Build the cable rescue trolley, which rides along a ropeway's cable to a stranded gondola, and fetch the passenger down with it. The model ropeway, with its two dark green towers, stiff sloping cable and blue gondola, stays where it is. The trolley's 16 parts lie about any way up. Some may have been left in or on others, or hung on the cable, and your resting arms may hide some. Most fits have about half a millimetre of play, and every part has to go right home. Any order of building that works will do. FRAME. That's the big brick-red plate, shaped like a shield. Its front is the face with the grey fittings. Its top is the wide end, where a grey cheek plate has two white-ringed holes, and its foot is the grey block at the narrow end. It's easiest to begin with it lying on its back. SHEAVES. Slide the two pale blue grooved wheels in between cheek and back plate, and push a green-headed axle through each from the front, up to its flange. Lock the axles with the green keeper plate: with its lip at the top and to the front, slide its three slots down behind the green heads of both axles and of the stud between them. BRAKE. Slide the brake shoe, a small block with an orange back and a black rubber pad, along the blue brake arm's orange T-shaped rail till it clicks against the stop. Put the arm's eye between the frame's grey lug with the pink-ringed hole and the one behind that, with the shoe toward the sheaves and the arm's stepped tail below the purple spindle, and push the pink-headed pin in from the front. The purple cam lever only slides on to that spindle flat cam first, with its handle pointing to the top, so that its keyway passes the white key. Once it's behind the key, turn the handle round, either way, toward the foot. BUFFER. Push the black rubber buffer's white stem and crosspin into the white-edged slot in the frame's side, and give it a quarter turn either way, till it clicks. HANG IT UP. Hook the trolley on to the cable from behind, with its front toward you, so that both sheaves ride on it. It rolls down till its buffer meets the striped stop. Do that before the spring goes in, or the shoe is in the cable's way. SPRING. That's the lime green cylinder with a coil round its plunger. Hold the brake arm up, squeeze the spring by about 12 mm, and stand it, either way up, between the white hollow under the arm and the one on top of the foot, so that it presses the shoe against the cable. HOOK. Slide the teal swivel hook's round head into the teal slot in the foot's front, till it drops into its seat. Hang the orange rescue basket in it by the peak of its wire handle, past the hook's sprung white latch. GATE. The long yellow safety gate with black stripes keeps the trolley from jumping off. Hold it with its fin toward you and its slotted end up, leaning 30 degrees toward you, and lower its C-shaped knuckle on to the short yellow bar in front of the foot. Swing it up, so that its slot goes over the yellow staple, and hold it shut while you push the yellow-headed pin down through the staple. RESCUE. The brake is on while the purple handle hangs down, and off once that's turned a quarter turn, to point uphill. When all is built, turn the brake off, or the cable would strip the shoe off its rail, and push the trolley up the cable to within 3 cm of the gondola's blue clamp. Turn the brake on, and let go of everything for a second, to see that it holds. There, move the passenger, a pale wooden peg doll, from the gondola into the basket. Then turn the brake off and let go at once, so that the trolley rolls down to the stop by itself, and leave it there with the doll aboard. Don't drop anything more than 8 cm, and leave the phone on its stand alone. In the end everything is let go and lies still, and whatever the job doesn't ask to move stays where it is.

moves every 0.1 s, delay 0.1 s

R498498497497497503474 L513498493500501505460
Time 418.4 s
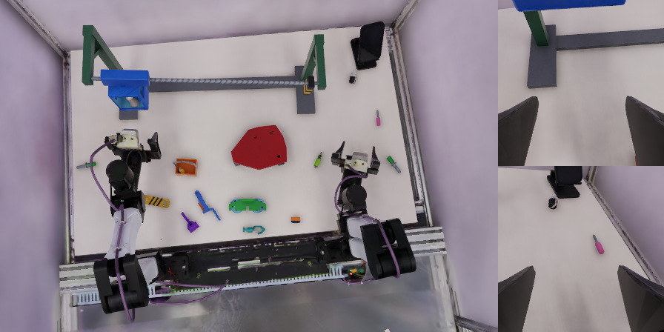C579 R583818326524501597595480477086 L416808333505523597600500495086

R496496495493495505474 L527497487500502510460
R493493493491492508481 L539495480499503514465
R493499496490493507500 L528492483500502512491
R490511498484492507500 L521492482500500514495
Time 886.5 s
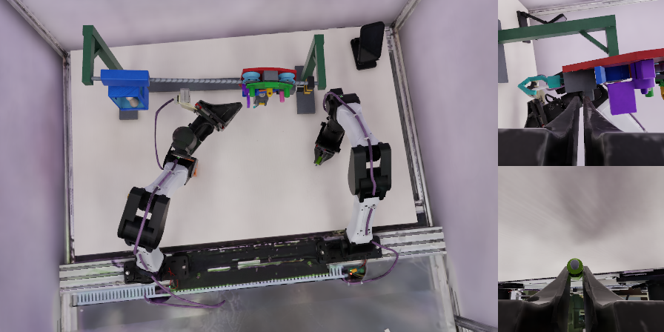C579 R555840318484593466590500456013 L490792350563493578504401488003

R491482490500528502490
R489491488498530503490
R487494492500531503490
R486497500502529503490
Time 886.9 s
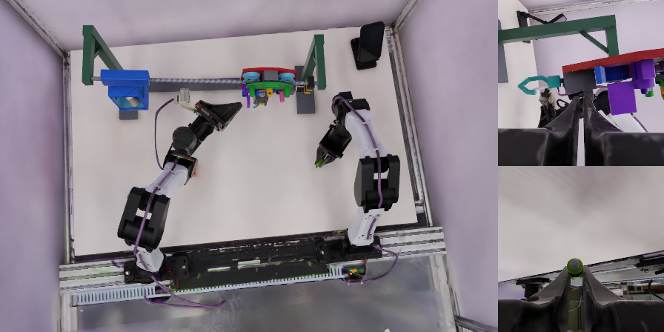C579 R554834314478593470578498437013 L490792350563493578504401488003

R487500503504527503490
R489511505504520503490
R492519506503513502490
R493517507503508502490
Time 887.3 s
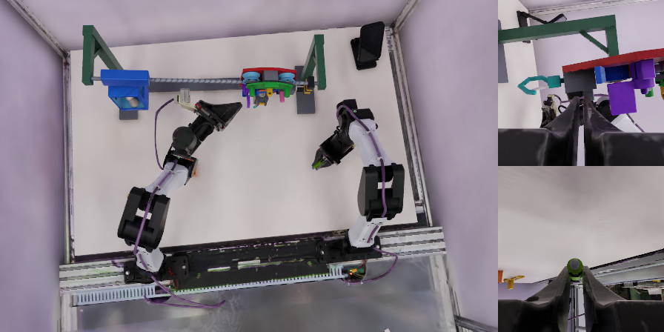C579 R552835312472593475563498422013 L490792350563493578504401488003

R494516507503505502490
R495518504502504502490
R495516502501503502490
R495517501500503502490
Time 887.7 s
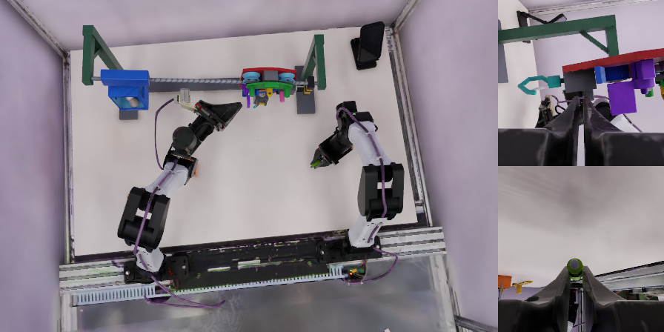C579 R552839314471594479560501420013 L490792350563493578504401488003

R495516501500502503490
R496517500500502503490
R496517499499502502490
R496516499
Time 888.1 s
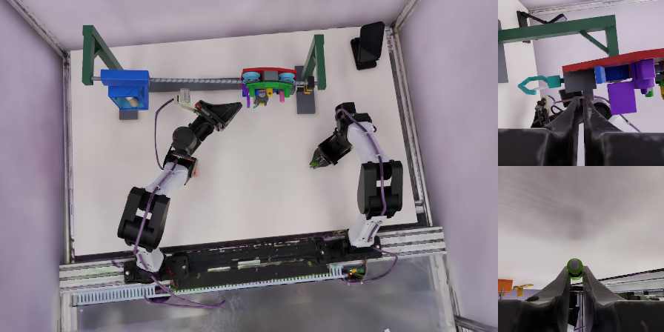C579 R551842314471593480559501420013 L490792350563493578504401488003

R496516499
R496514498
R496511498
R496509499
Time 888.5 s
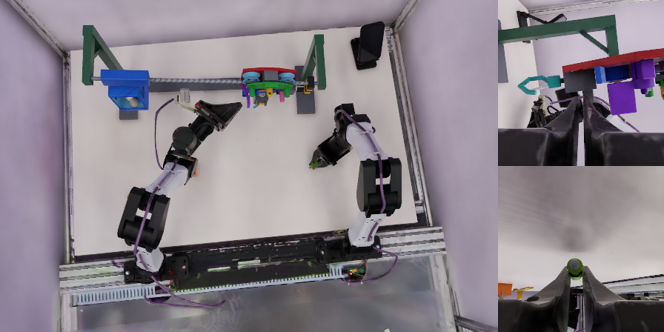C579 R551844315471593480559501419013 L490792350563493578504401488003

R496507498
R497507498
R496507497
R497506498
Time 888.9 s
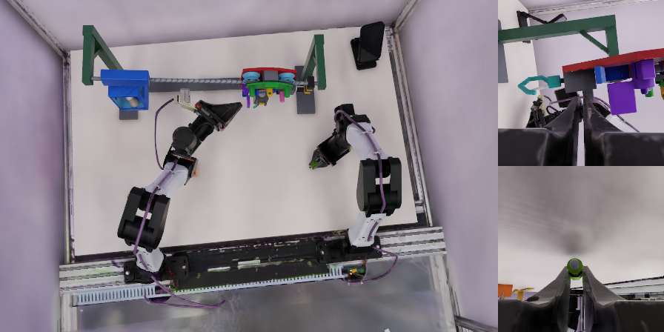C579 R551845314470593480559501419013 L490792350563493578504401488003

R497503499
hold
hold
hold
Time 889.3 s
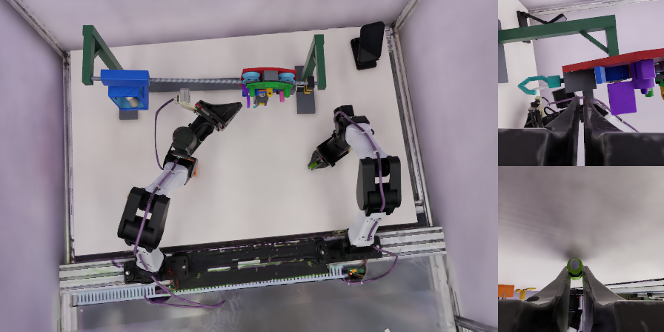C579 R551846314469593480558501418013 L490792350563493578504401488003

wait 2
R500502499
R500506499
R501506500
R501505501
